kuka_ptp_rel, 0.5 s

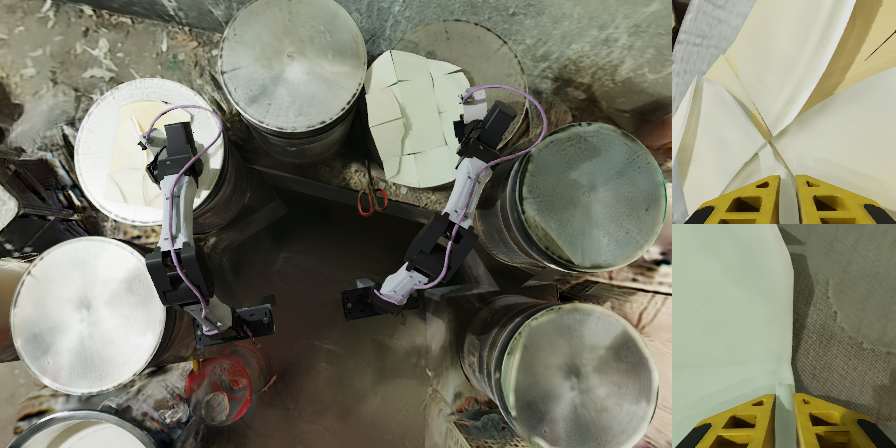R joints -39 114 85 -21 -12 -39, 426 -501 917, 61 -23 -75, -2 -96 28, 9. L joints 0 114 85 -45 -41 -19, 424 309 909, 21 66 -73, 48 -72 -51, 7. Camera 132 -79 2111, 7 -3 -100, -17 -98 2

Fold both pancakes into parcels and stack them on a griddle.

R: PTP_REL {A1 -0.16, A2 0.90, A3 0.04, A4 0.01, A5 -0.88, A6 0.46}
R: GRIP(0.0)
L: PTP_REL {A1 0.13, A2 -0.50, A3 -2.38, A4 4.11, A5 0.83, A6 -0.36}
L: GRIP(0.0)
